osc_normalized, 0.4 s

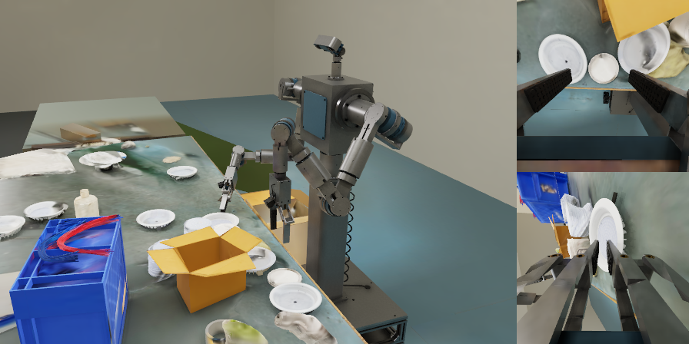R 455 -124 58, 45 76 -47, -23 -41 -88, 13. L 409 413 177, -1 0 -100, 3 -100 0, 92. Camera 942 1680 908, -32 -88 -34, -94 34 0

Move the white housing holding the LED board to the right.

[-0.030, -0.074, -0.004, -0.262, 0.158, 0.053, 0.49, 0.000, 0.000, 0.000, 0.000, 0.000, 0.000, -0.98]
